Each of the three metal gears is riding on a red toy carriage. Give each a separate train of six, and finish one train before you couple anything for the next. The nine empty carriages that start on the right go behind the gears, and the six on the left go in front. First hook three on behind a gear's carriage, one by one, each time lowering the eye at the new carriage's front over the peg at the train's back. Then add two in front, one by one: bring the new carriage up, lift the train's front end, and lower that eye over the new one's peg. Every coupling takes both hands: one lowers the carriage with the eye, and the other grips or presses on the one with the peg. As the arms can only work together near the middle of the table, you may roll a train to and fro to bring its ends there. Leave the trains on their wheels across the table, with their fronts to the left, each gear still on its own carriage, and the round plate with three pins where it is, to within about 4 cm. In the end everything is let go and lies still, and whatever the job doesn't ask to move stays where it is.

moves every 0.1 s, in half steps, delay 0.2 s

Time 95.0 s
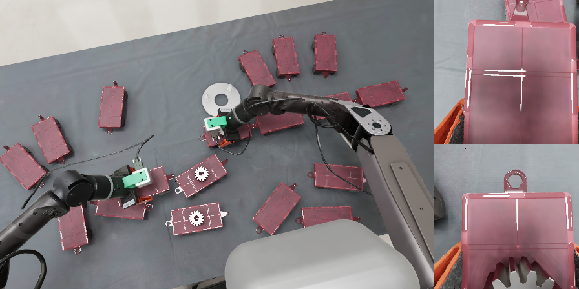C573 R498725325452587488476500597075 L446710282546587515534498406075

L545516616500510498490
L545522610502508499490
R500496500499500504490 L535526583
R500492500499500506490 L527532556
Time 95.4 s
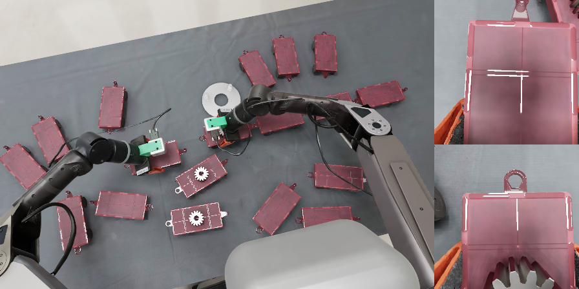C573 R498725324452587488476500597075 L453715304547587512526499403075

R500484500497500512490 L514534526
R501478502496500516490 L504526516
R503476505496500517490 L503514513
R504474509496502517490 L504504516
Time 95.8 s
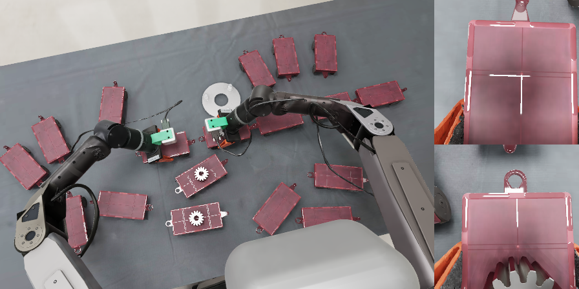C573 R497724324449585487475500597075 L457723312547588510524498403075

R503476511499502514490 L513494515
R503480511500502510490 L519490515
R500486508501502504490 L521488514
R500492508502500499490 L521488514
